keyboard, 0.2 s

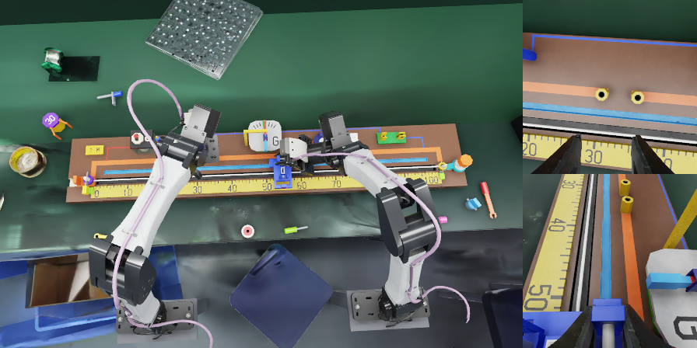R 48 998 322, -87 49 1, -4 -8 100, 16. L -163 912 325, -10 92 38, 99 6 11, 29. Camera 1084, 0 96 27, 100 0 0

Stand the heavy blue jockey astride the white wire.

R> r5 z12
